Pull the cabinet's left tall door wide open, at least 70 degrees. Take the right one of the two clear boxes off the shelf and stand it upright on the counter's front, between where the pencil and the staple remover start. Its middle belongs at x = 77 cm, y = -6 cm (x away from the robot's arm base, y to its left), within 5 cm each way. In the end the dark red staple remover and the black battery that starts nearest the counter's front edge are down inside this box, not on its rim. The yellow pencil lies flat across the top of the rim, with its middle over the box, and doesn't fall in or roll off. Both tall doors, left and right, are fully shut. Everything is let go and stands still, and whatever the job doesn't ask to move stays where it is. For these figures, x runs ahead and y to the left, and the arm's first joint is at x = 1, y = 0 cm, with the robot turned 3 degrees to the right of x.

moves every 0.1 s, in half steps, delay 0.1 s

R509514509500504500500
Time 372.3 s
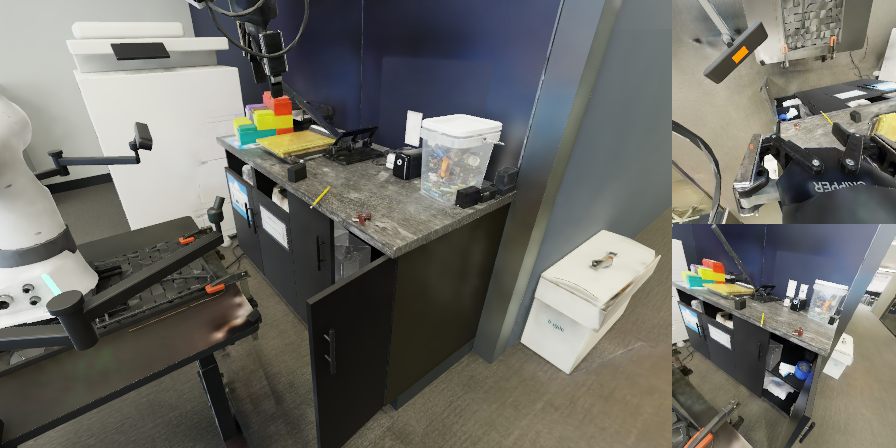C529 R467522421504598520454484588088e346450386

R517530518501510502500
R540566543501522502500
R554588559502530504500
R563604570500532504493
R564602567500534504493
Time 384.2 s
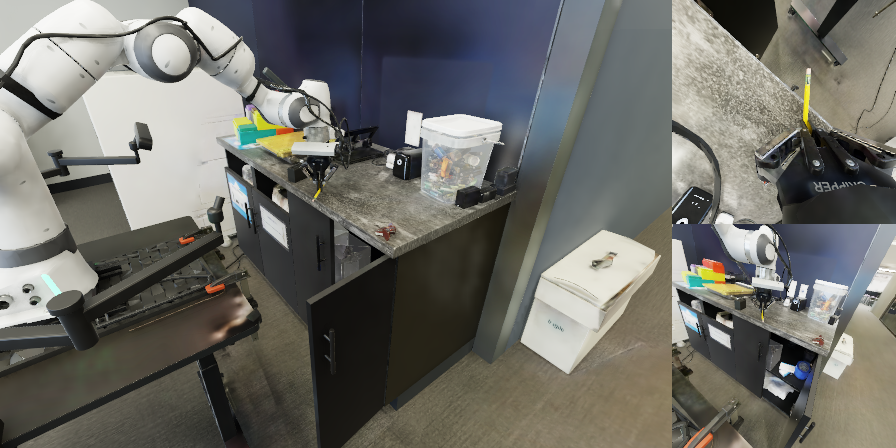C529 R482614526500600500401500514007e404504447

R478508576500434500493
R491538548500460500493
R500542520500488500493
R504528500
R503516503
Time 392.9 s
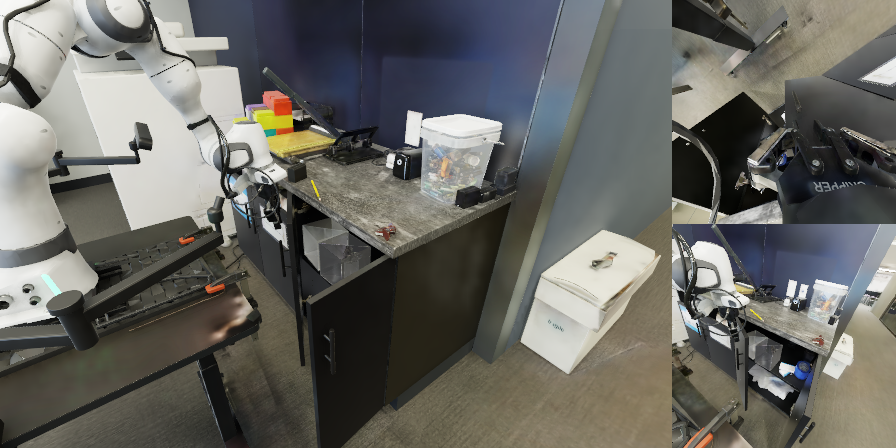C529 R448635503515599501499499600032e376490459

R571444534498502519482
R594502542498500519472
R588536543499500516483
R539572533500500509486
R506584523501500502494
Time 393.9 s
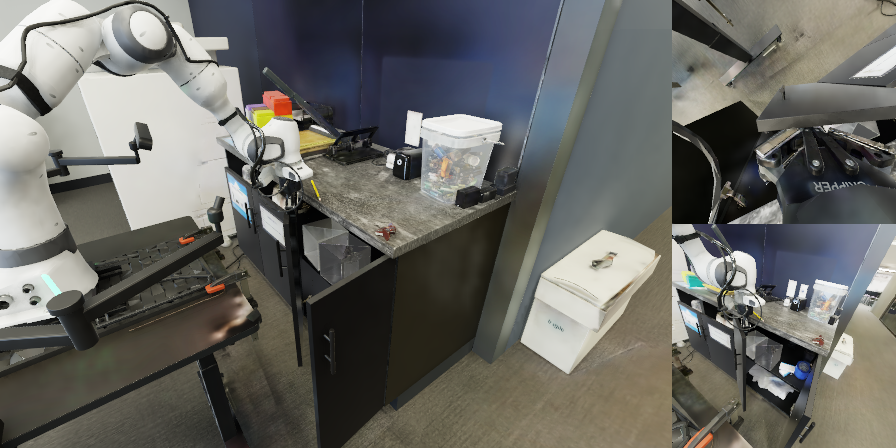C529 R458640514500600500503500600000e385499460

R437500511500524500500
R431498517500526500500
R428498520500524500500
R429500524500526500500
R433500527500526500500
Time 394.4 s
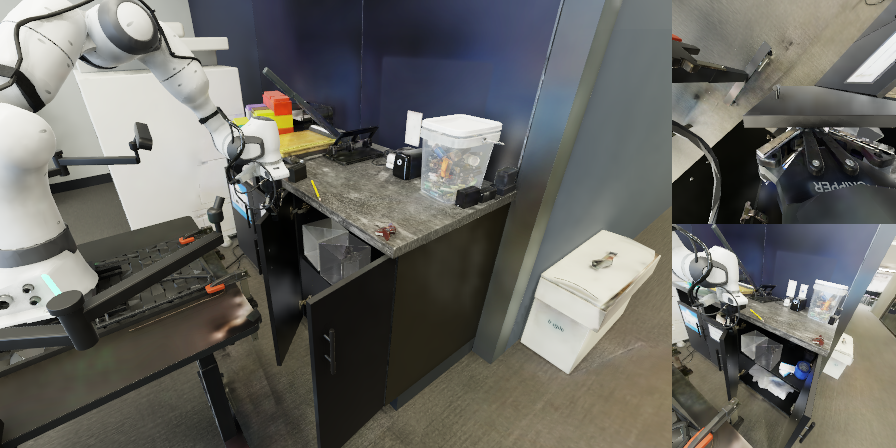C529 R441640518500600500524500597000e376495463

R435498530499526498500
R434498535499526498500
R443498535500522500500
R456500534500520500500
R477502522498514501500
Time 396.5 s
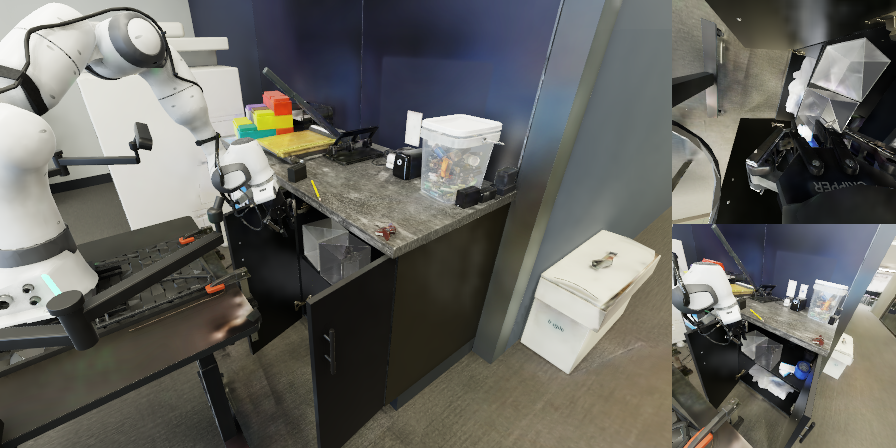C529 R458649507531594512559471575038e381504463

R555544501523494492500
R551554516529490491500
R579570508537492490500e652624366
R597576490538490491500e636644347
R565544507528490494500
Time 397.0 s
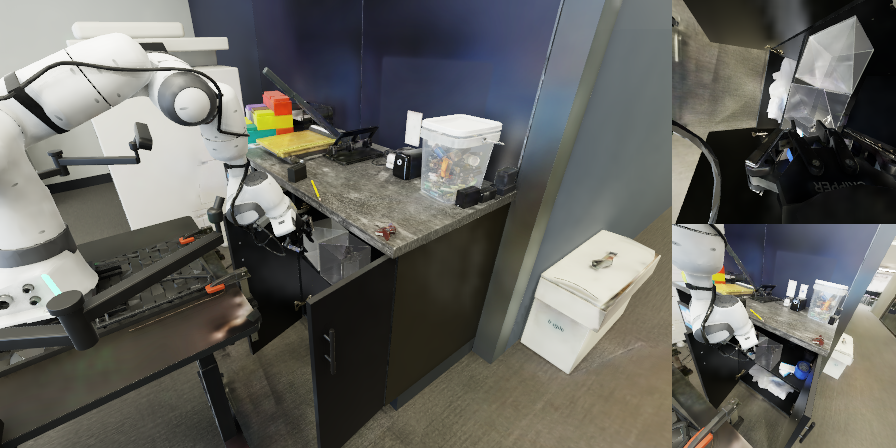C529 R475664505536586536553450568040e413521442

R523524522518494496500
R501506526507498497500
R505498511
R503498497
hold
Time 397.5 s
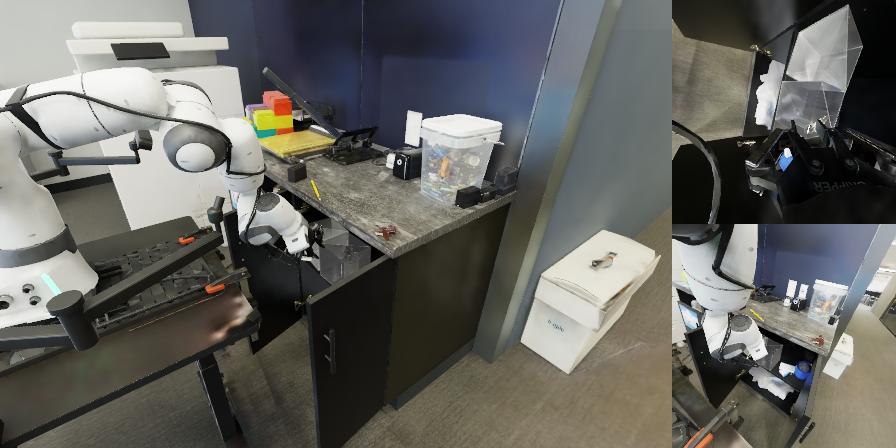C529 R481669507537581546549441564040e422536428

R499498503
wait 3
R506504504
R512508508
R528522518
R541534527502496499500
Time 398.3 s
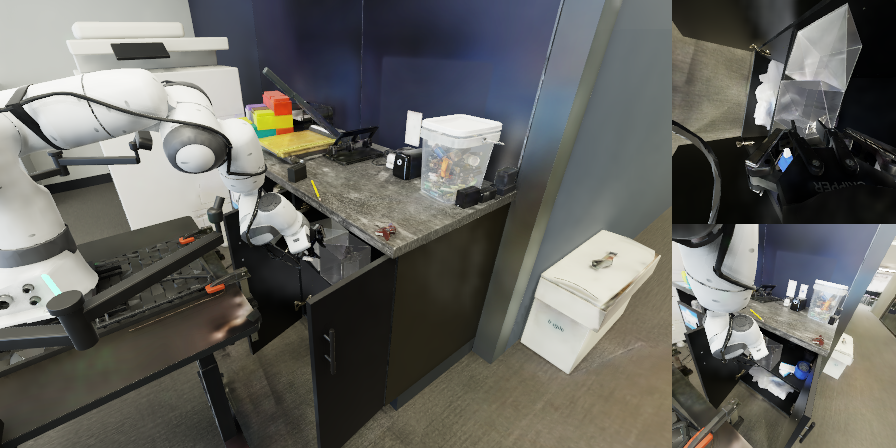C529 R483669508537581547549441564040e422538428

R544542528
R542542525
R532538522
R526536523
R514538511498502501500
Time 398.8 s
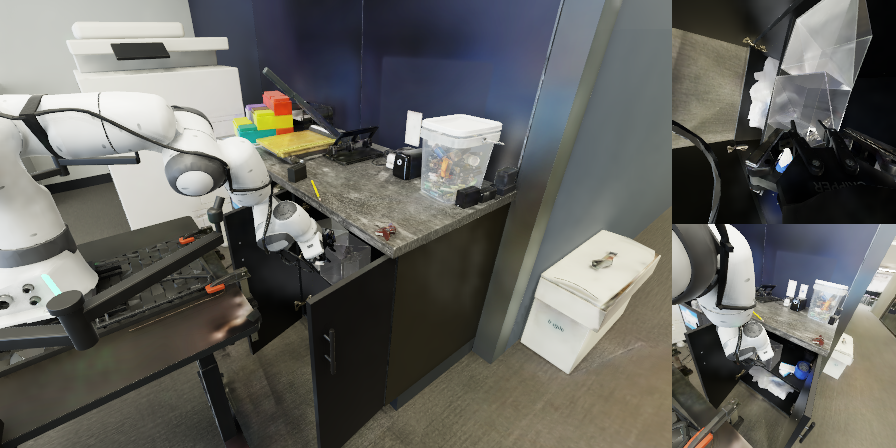C529 R492678513536580548547440565040e419550430

R508536503498504505500
R491522495497508512500
R477514484497512517500
R469514477494514520500
R468516478494516520500
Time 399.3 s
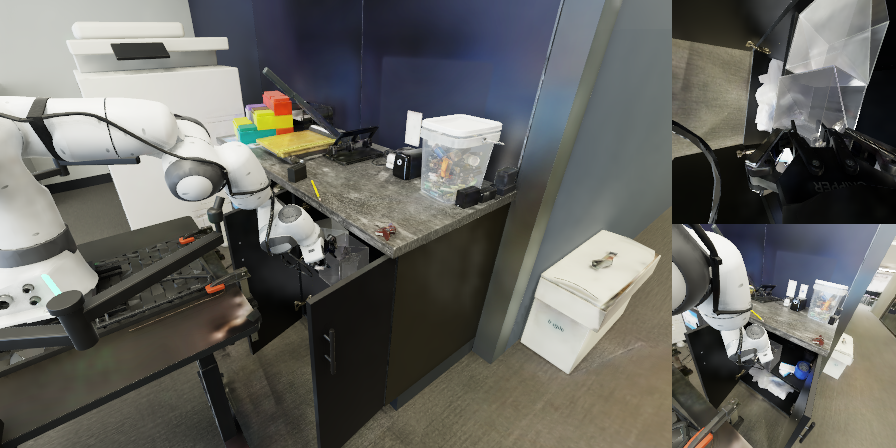C529 R490685512531584544557446562040e416554433

R476520482494516520500
R478520486496516520500
R486518489496512515500
R492512493497506508500
R497506499
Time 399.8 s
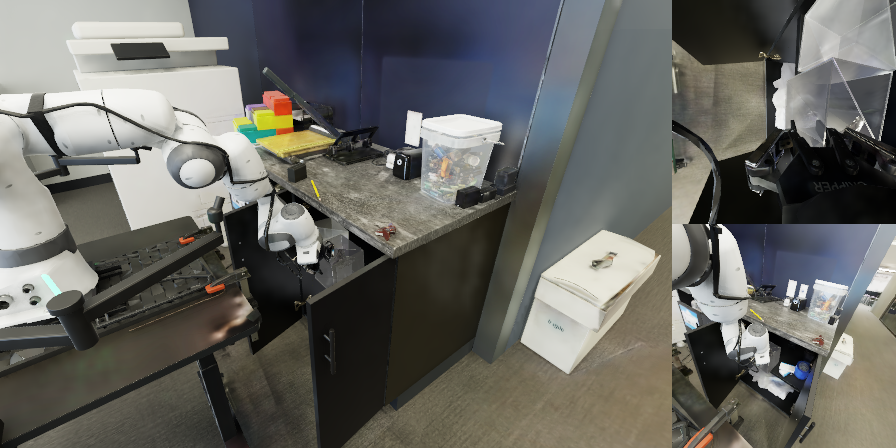C529 R485689508523590538572458555040e415550437

R498504501
R500502500498502501460
R501502502498502501460
R501500502498500501464
R501500502500500500475
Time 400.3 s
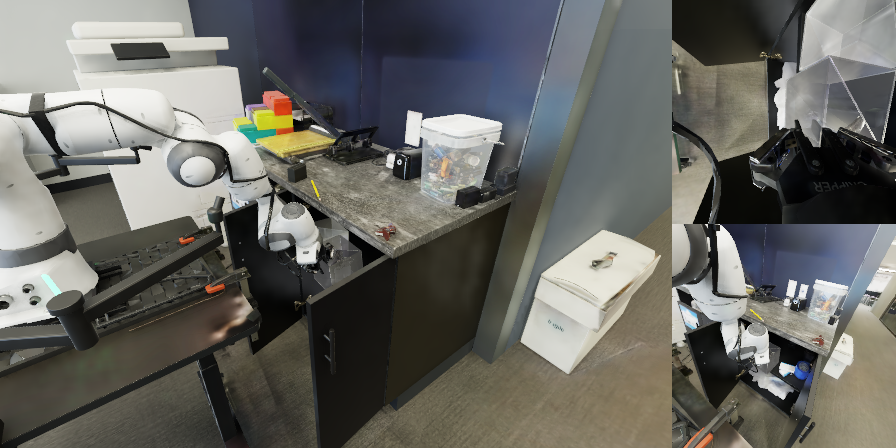C529 R485689508522590537573460555021e415550438

R502500499500500500485
R503496503502500499495
R497494503
R499494503
R500494500
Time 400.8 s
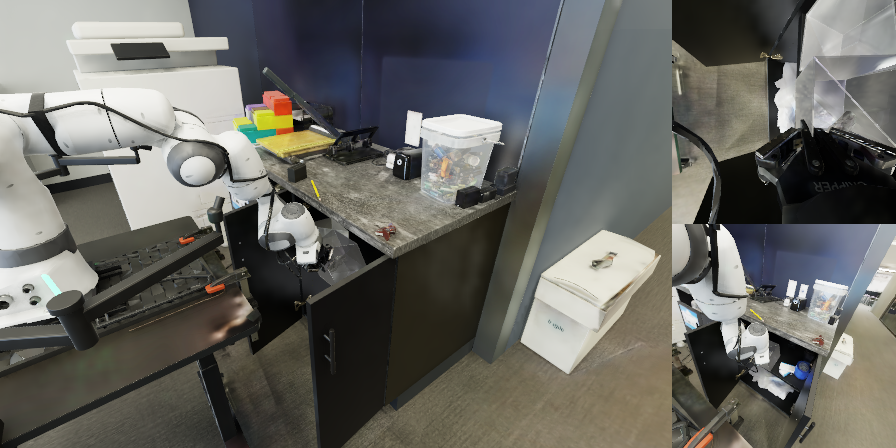C529 R484689508522590537573460555004e415550438

R501496502
R501496502
R501496502
R501496502
hold
hold
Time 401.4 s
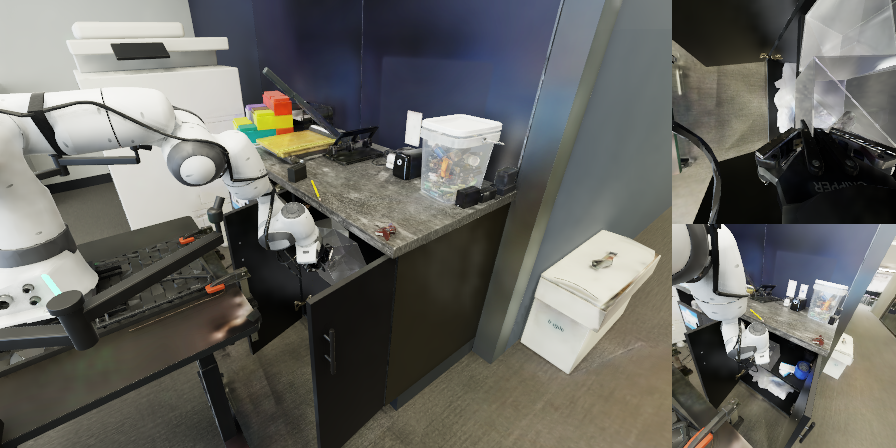C529 R484689508522590537573460555004e415549437

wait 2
R495496494497500499496
R490494487
R473488466494502501496
R459482450492504502496
R437476430488504508496
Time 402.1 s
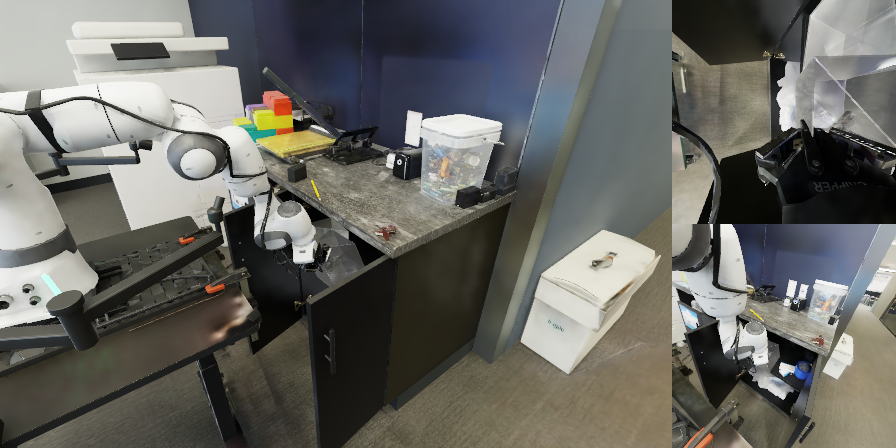C529 R481687504522591535574461555004e416544437

R423476423488502512496
R423464414486502517496
R432450410486502517496
R442426412483502521496
R446410417484502523496
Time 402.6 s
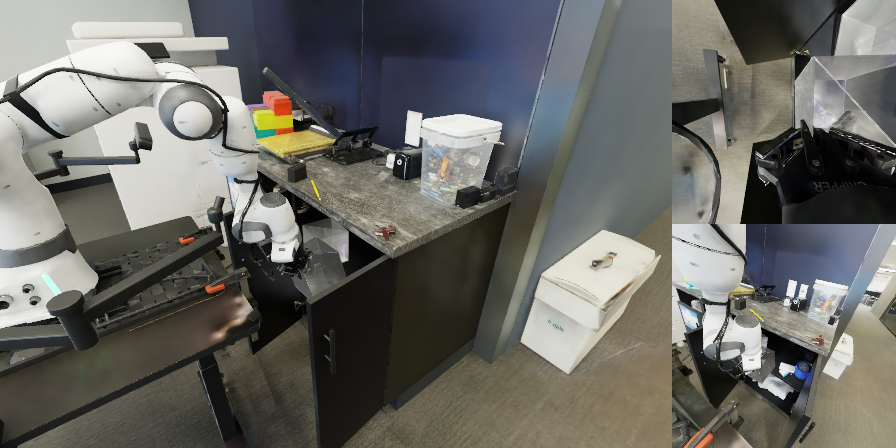C529 R463678483511597524578477558004e418521434

R465388434486502517496
R478372448491502513496
R495362469494502507496
R502358479
R509356485
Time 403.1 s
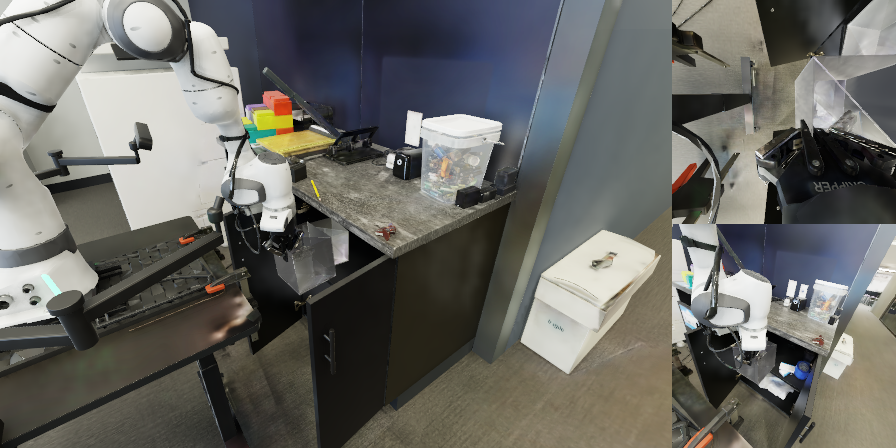C529 R458647470500599516580491559004e407488429

R506356484
R507356481
R508356483
R509356485e414432456
R509356485e418442452
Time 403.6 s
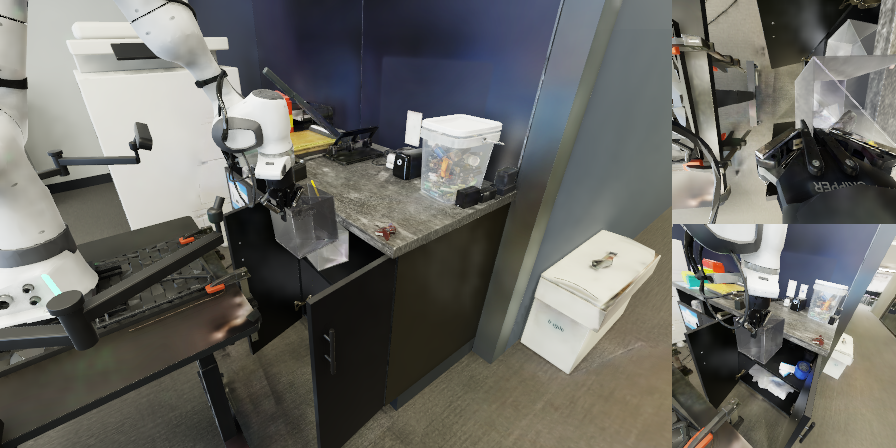C529 R460609466500599516580491559004e388464419

R531368497497500503496
R554380503
R599432523496502506496
R618472536498502505496
R629512546496502506496
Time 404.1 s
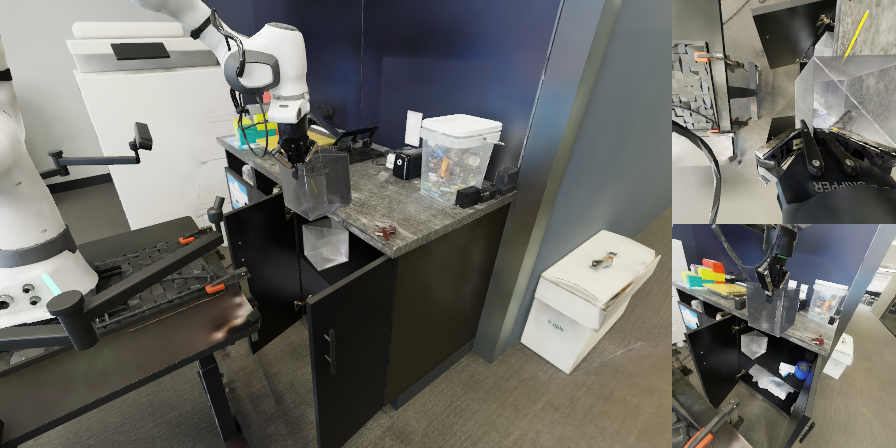C529 R474581467498599514580493559004e380459414

R626514548
R601510546
R585516542
R550518532
R531512525
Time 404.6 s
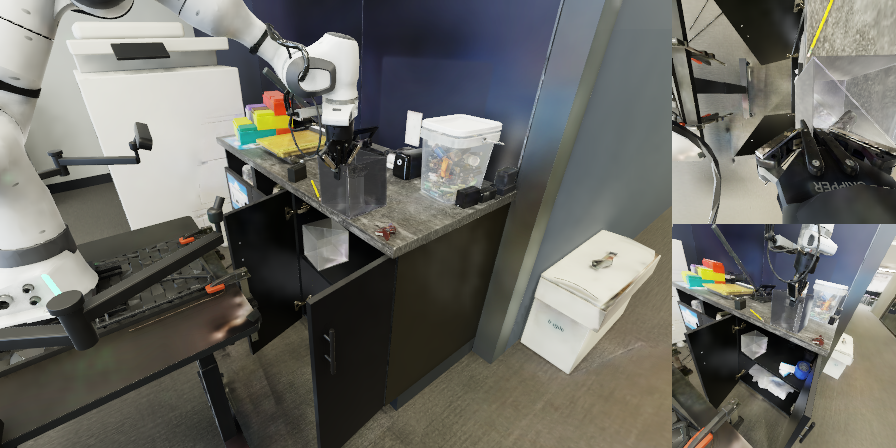C529 R500586478496599513581495559004e399475425

R509498511
R503494507
R501498502
hold
R502498504
R502498504
R502498504
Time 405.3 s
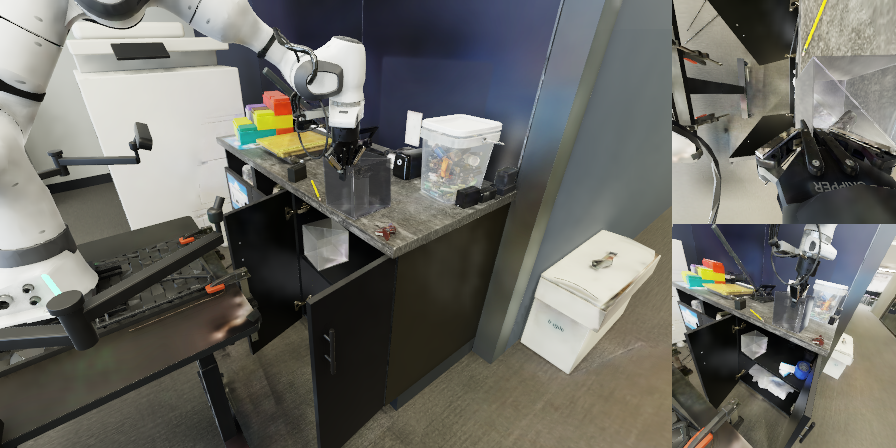C529 R502587480496599513581496559004e402479427

hold
hold
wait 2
R500506500501500502496
R500512500
R502520499503500503496
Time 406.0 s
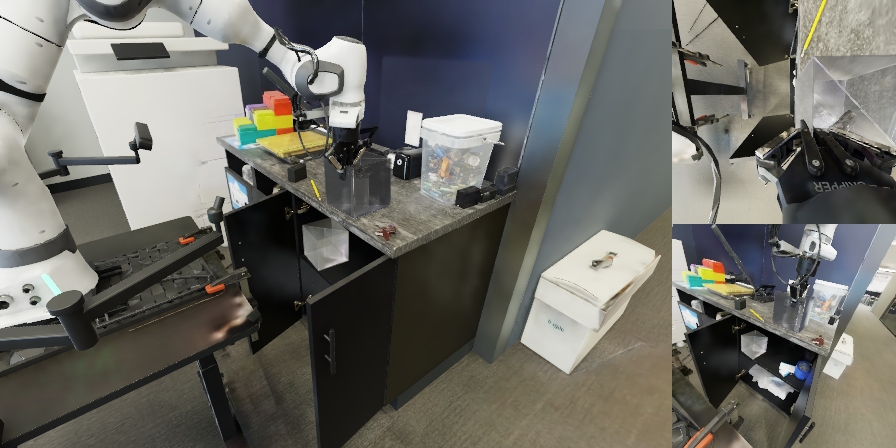C529 R502588480495599513581496558004e402479427

R502522499506500504496
R502520499
R503514501
R500506504
R499504503
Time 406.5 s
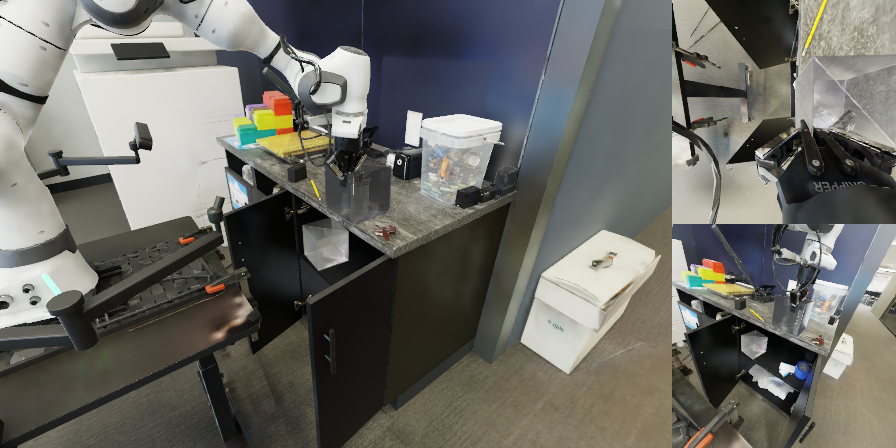C529 R502592480493598516581496558004e404482427

hold
hold
R500504500500500500522
R500502500500500500522
R500502500500500500519
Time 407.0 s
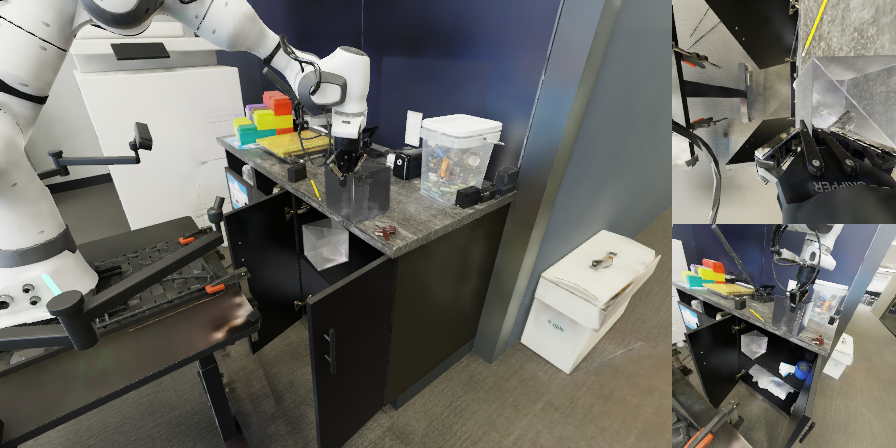C529 R502592480493598516581496558012e404482427

R499502498500500500509
hold
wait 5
R500484500
R500468500
R503430497500498500500
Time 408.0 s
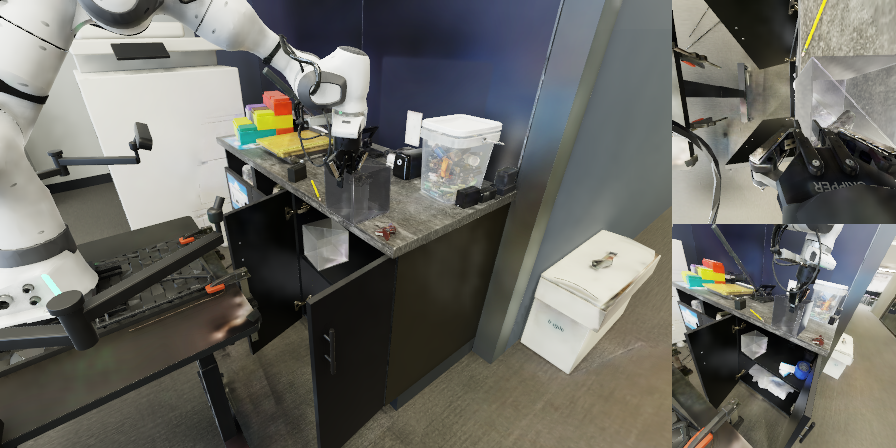C529 R503591480494598516581496558026e404481426

R507406490
R545422455501490497517
R579456422502480495517
R602504402504476494527
R600514412506476493518
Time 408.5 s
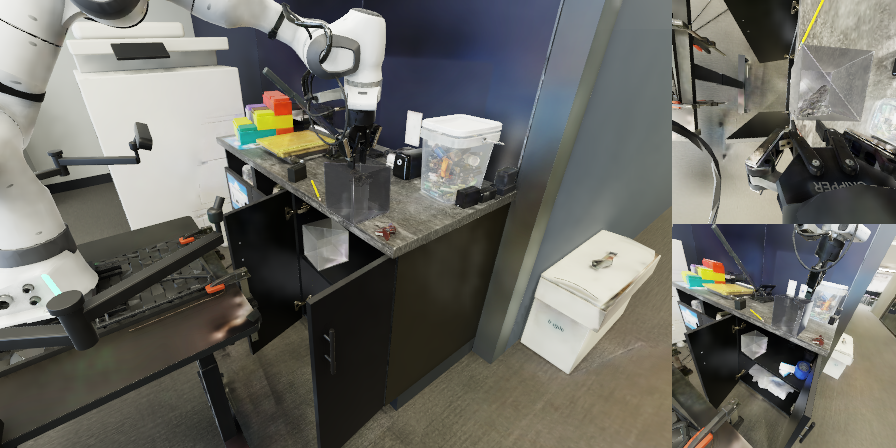C529 R514575468496598517575492566041e406480421

R583550435507476492524
R567586445507474492517
R543618465508476494511
R528620485508478494500
R512580497505484496500
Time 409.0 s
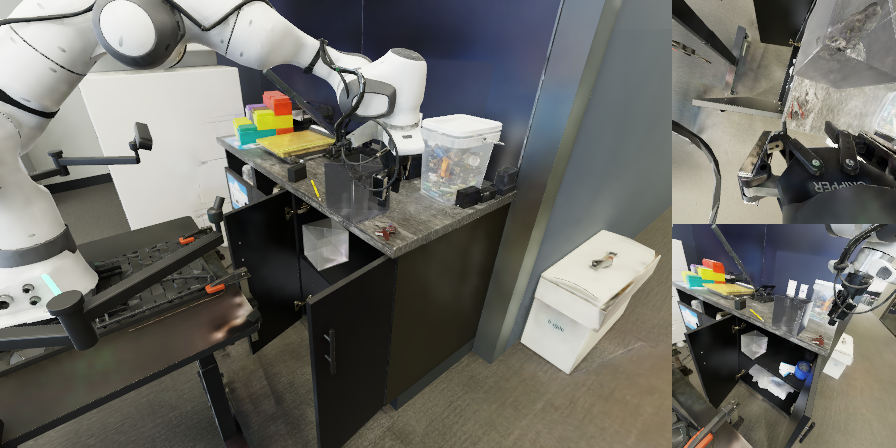C529 R531595452497597522557483580070e419496415

R508550498503492497500
R504514500
R501504502
hold
hold
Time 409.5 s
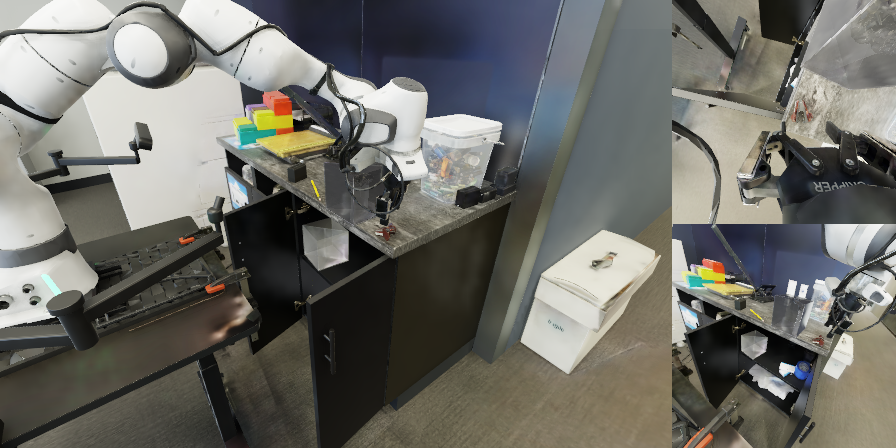C529 R532604451498597524552480583071e422502414

hold
hold
R502510504
R503520507500498500500
R505544511500496500495
R505558515501496497495
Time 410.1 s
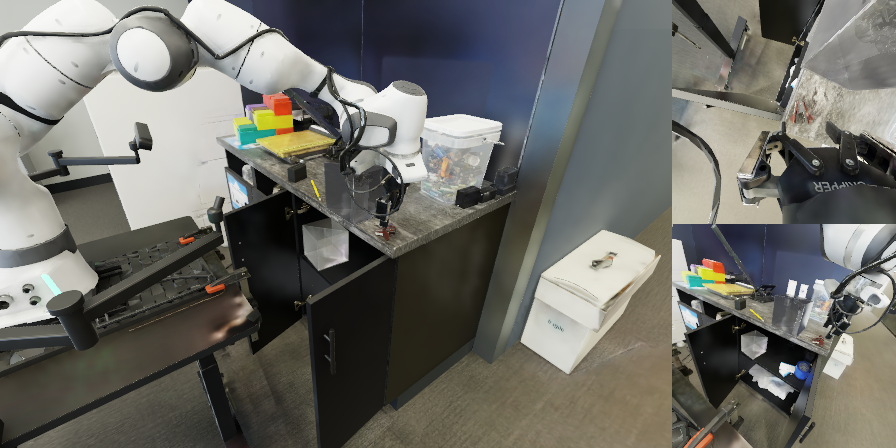C529 R532607452498597524552480583070e422504414

R502556514501500497494
R501544513
R500524509
R503516505
R502506504
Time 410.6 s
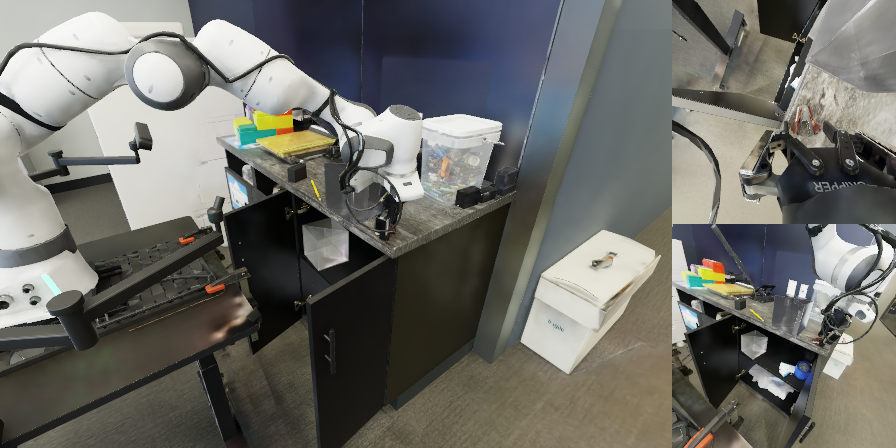C529 R533618455498597525551480584063e424511416

hold
R501498502500500500460
R498498501501500502460
R498500501501500502460
R500500500500500500460
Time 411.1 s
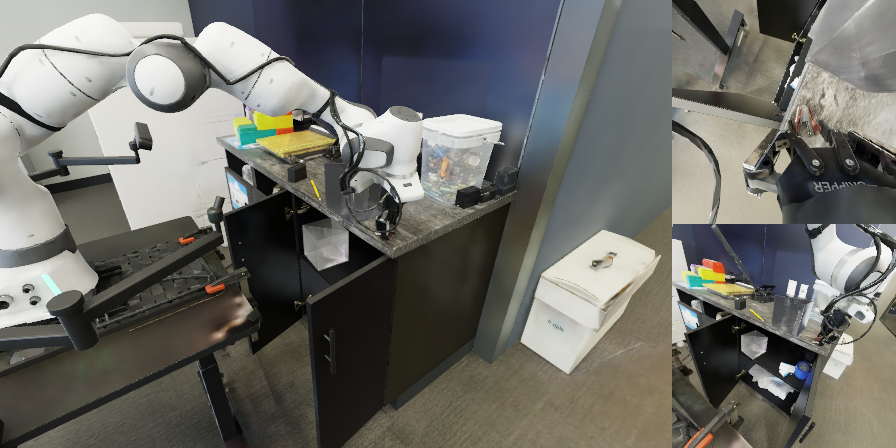C529 R533619455498597525551479584048e424512416

R502500499500500500460
R500500500500500500460
R500500500498500501460
hold
R500484500
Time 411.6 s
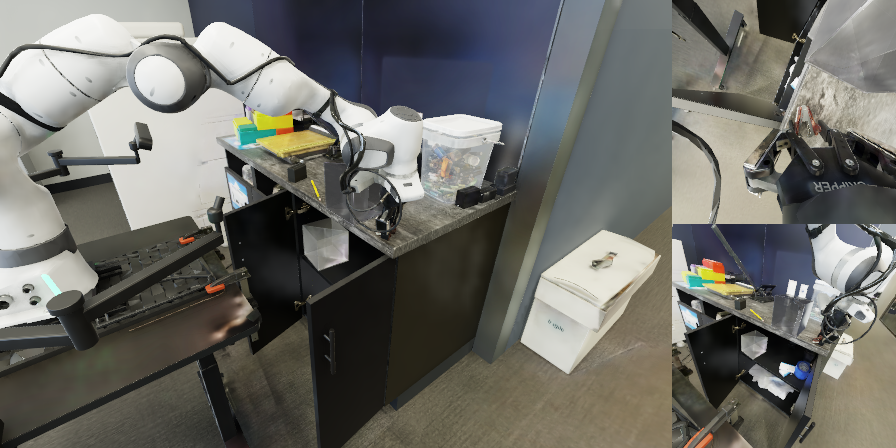C529 R533619455498597525551480584047e424511416

R499468498
R498424501500508500490
R495392503499518498490
R492366510500534496490
R489364514502548495490
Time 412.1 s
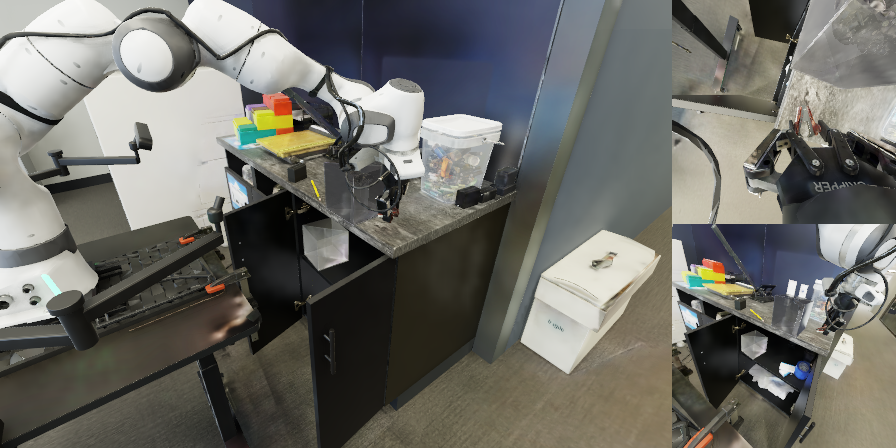C529 R534601456502597525559479578046e420501416

R490366520502554495490
R489366523502556495490
R479386556499560494490
R472410583498566492490
R464462618496562491490
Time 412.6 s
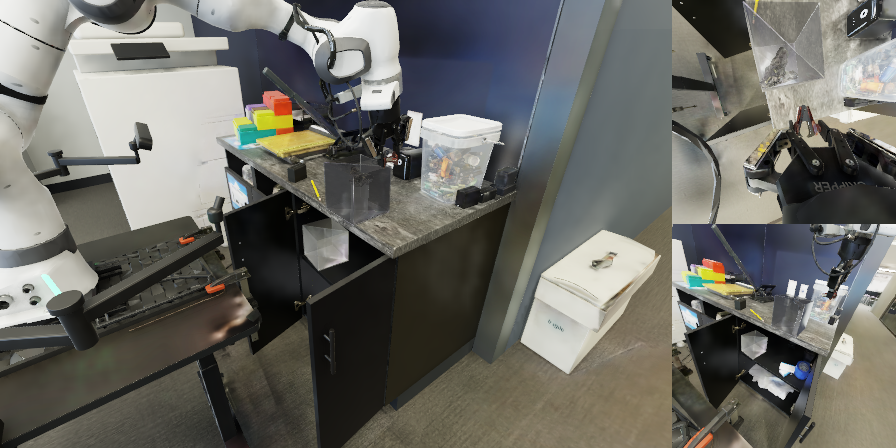C529 R531568466519596522589474538046e406481421

R463494625497558493490
R469538609495556494490
R477558594495556494490
R488558556495540494490
R497542528497524495490
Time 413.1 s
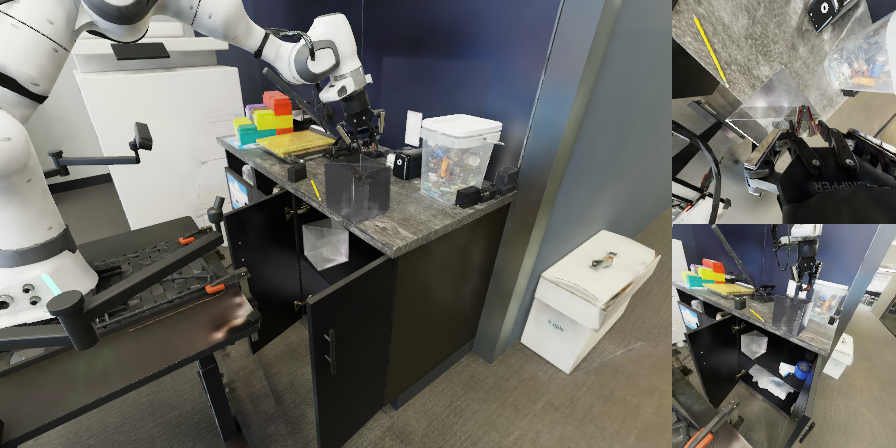C529 R521573496531595506595469490046e398483438

R505514497501512497490
R505500496
R500496500
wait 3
R501508497
R503518497
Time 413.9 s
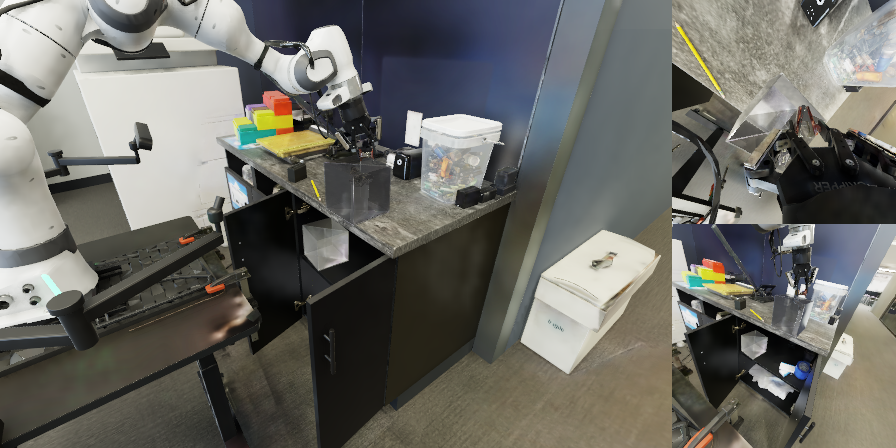C529 R522577497533594503593468483046e397487442

R504546498
R505568497
R504586500
R504586500
R502582504
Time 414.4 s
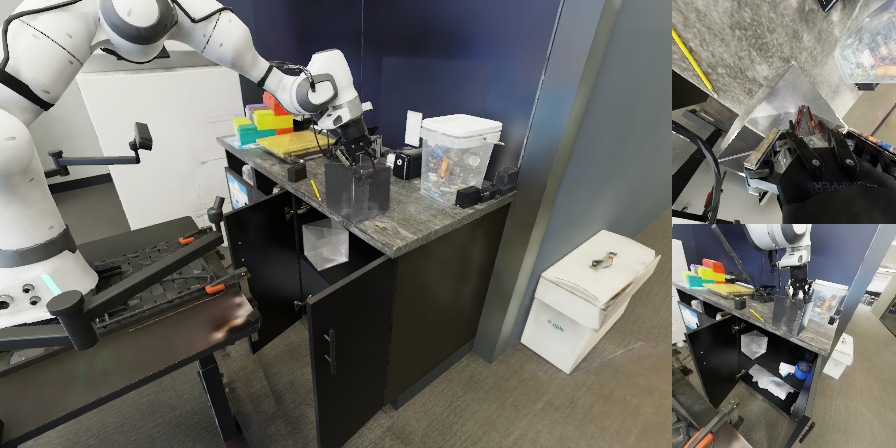C529 R522592496533594502593468483046e400493444

R503582503
R503570503
R505556502
R503532503
R503520503
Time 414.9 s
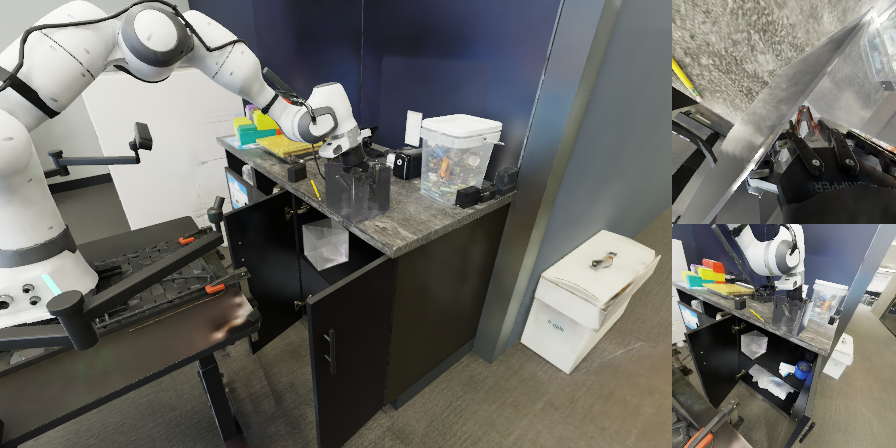C529 R522610496533594502593467483046e403502447

R503510503
R503508503
R503504501
hold
R501500502500498500514
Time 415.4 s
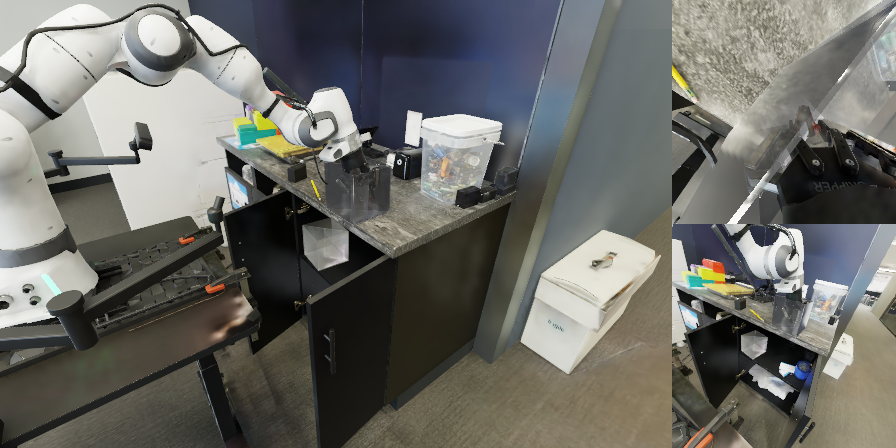C529 R522612496533594503593468483046e404503447

R501500502500498500509
R501500502500500500509
hold
hold
hold
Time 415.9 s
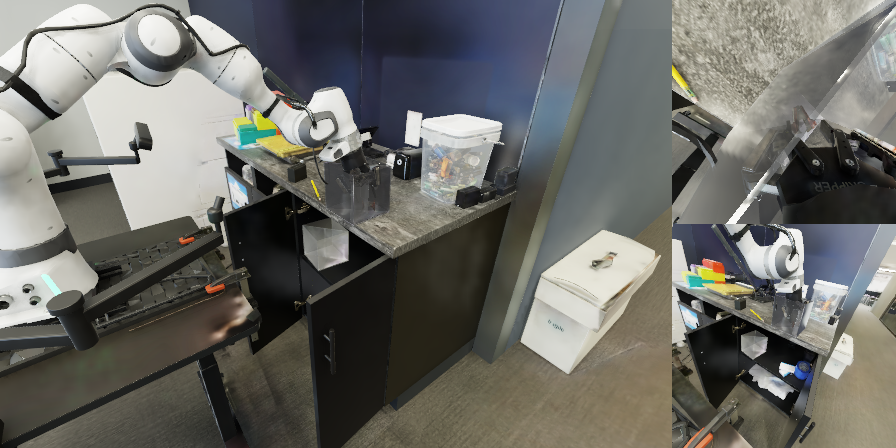C529 R522612497533594503593467483055e404503447

R500484500
R500468500
R499432498
R497408497
R495390498
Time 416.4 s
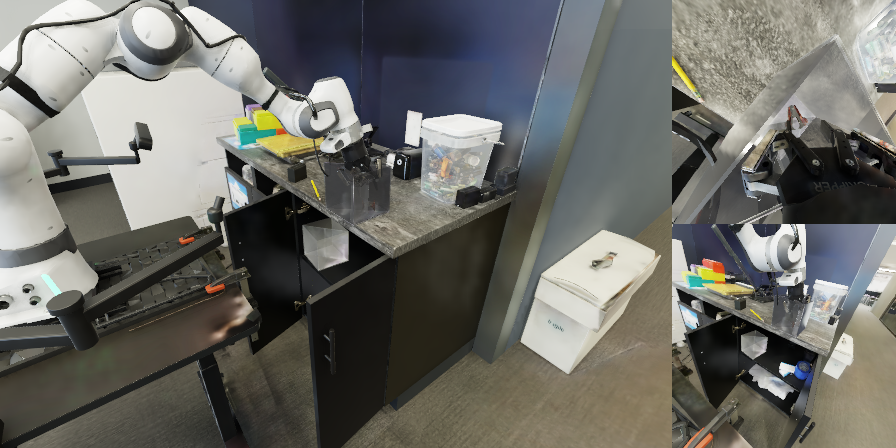C529 R523603497534594503593467483055e403499446

R494388496
R481400511496484502500
R466408527494468501500
R436448558489446501500
R420484574485428500500
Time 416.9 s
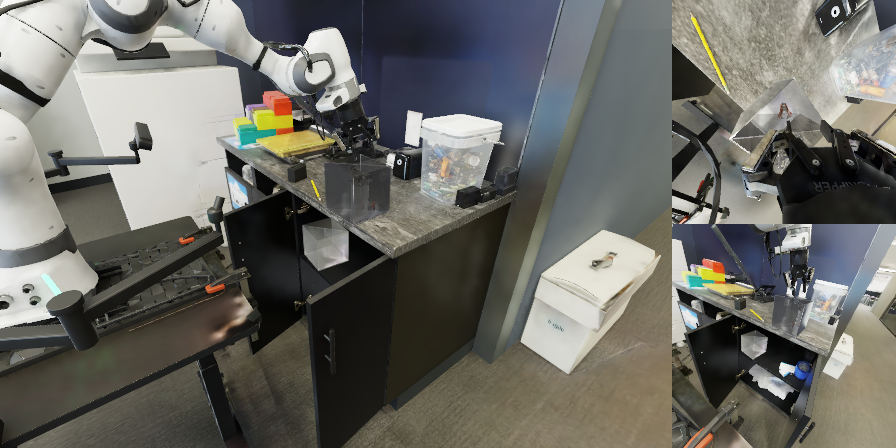C529 R518576502532594506595467501055e397486442

R413508584485420500500
R420502579485420500500
R418494575486420502506
R415496579486420502506
R420498579485422500505
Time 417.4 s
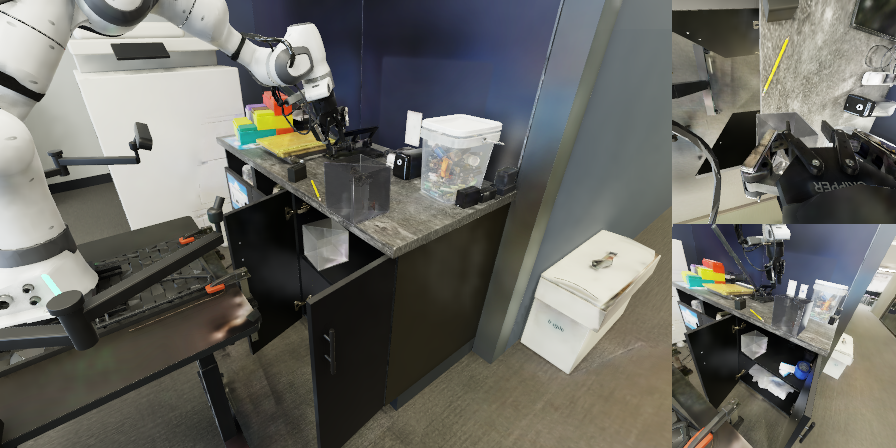C529 R496576524524596514567473569059e392481442

R421498581483422501500
R421496583483420501500
R423498582486420502500
R427512576487422500500
R432522571486420498500
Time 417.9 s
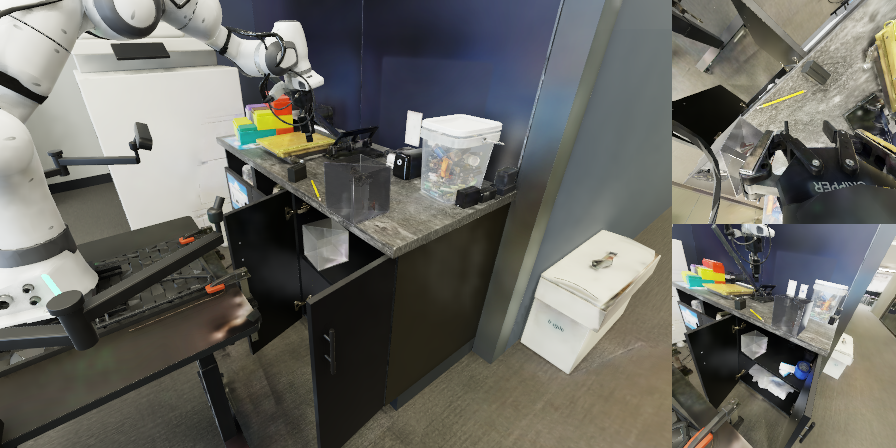C529 R474575546513598514500486599062e391485446

R441544563489420494500
R445558558490420492500
R457576546493424490500
R464586541495428489500
R479566527498448492500
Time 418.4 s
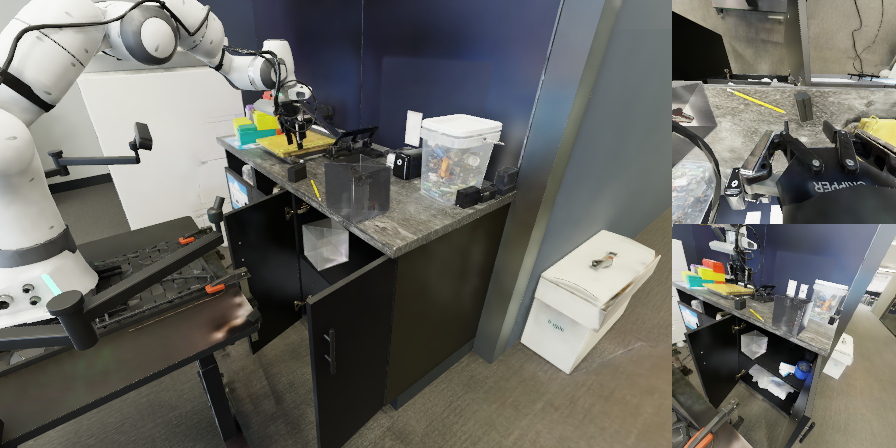C529 R459590561509599512433497574062e392495453

R488544517499468494500
R496510506499484498500
hold
hold
hold
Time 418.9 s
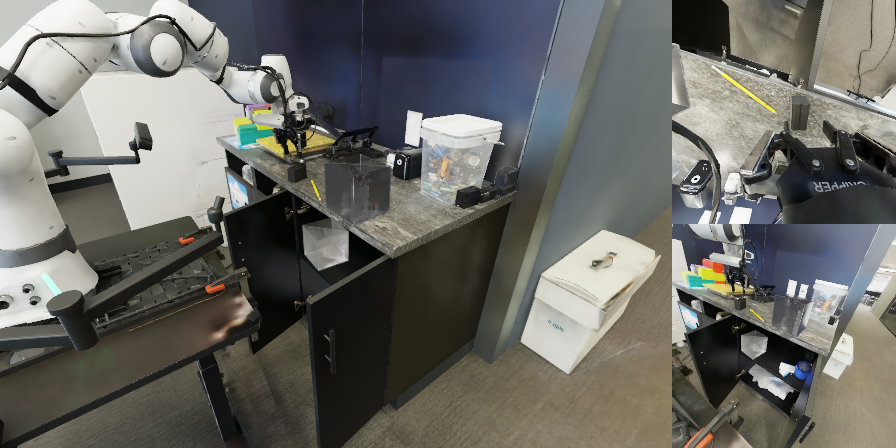C529 R457597564509599514419500558062e393500455

hold
hold
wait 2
R502510504499502498500
R504520509
R509542516501504497500
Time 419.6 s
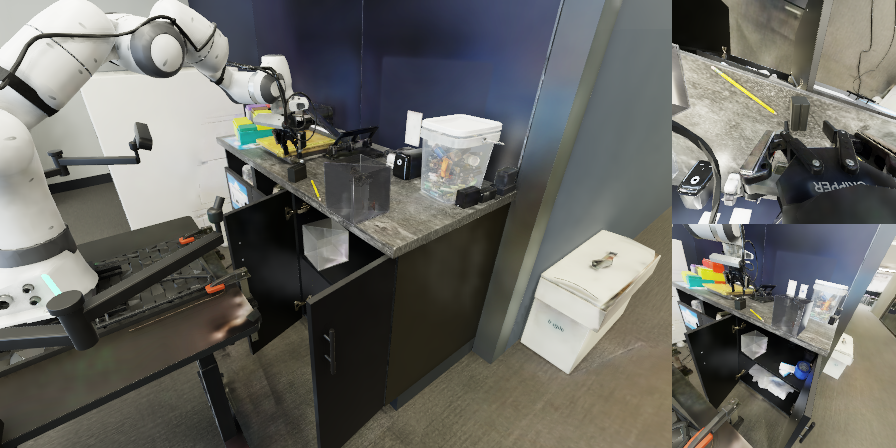C529 R457598564509599513419500558062e393501456

R514556520
R512558516502502499493
R508548512500502500493
R505526506
R504514505
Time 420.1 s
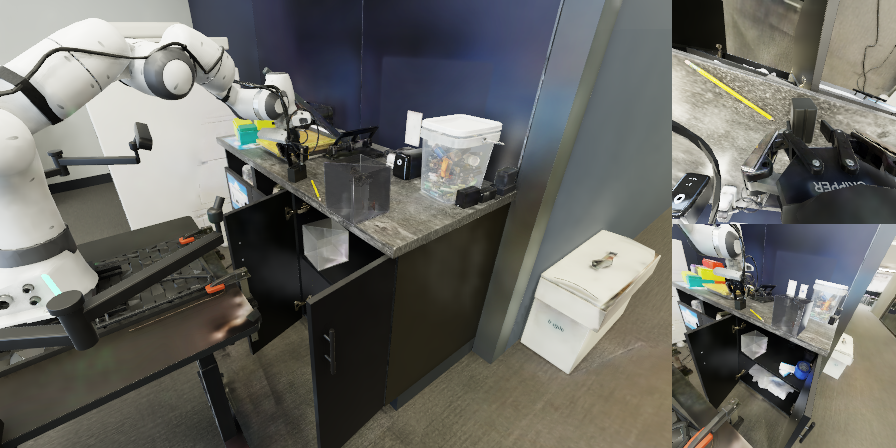C529 R459611567510599514420500560055e394512459

R502504504
hold
R500498500500500500460
R502498499500500500460
R500498500500500500460
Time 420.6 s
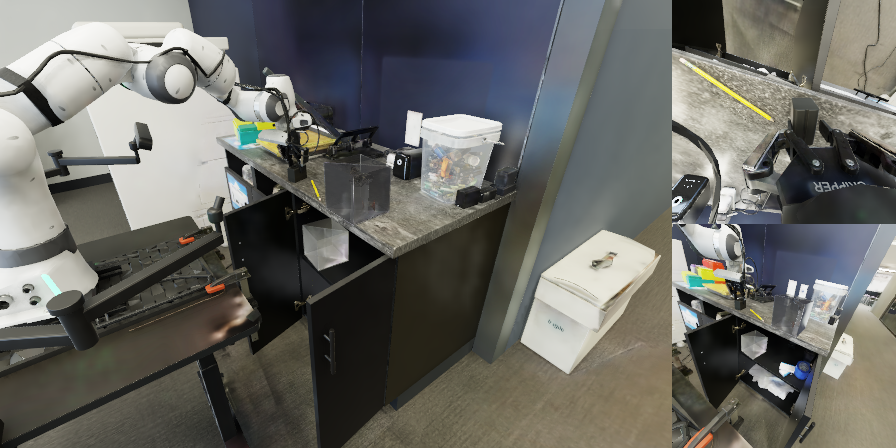C529 R459612567510599514420500560046e394514460

R498500501500500500460
R498500501500500500460
R500500500500500500460
hold
R500484500
R500466500
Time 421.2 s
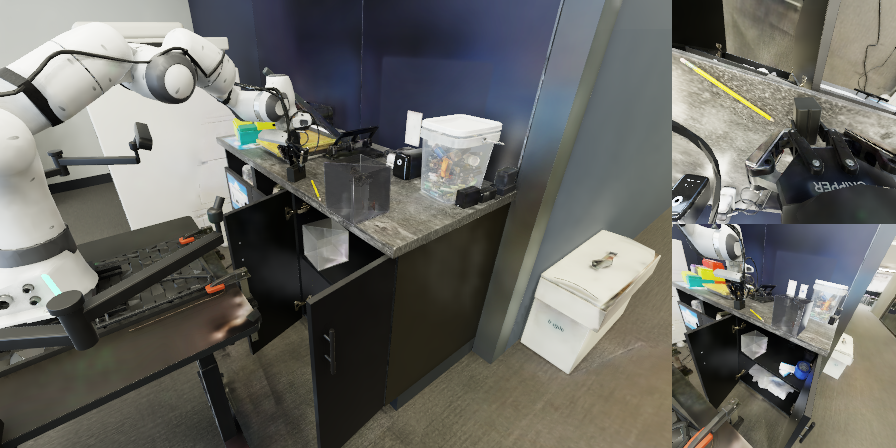C529 R459612568510599513420500560040e394513459

R504422494500498500490
R506390489501494502490
R512366479502488504490
R516362473503484505490
R524368462503482505490
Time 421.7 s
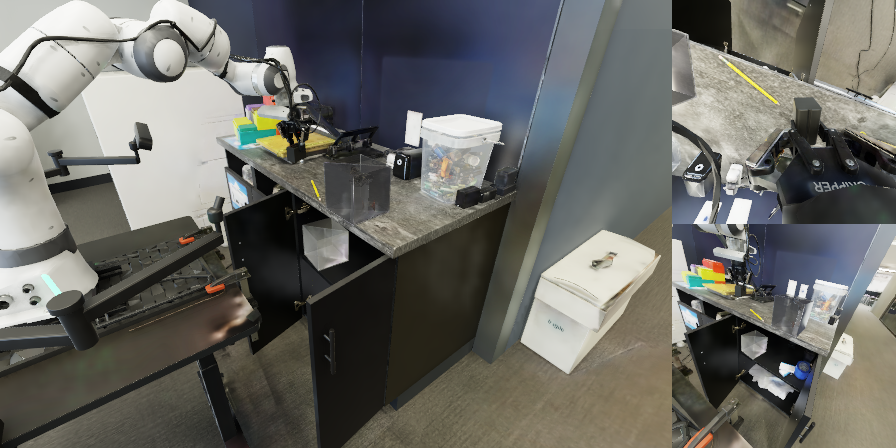C529 R462588565509599515417499555040e394501455

R527372459501482506490
R547400434501480506490
R564424415503478505490
R583466393503480505490
R582488387502482504490
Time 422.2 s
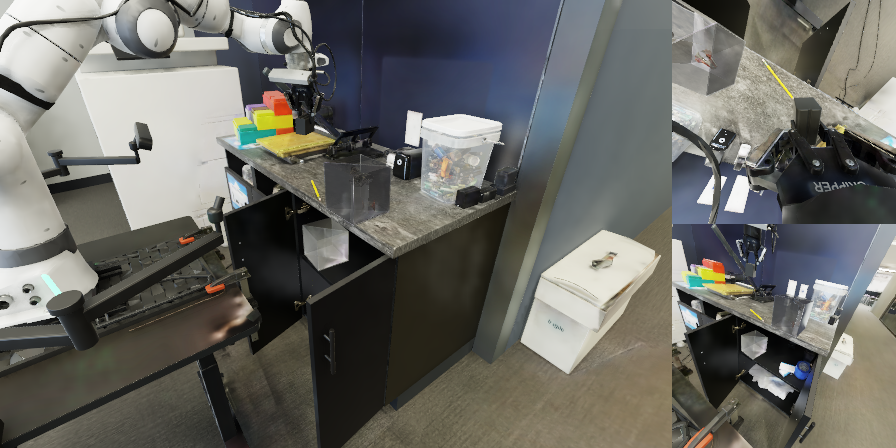C529 R474562548502599517408495540040e398489444

R578500391502482504490
R579498393502482504490
R581498390503484505490
R582500392503484505490
R578518402503482505490
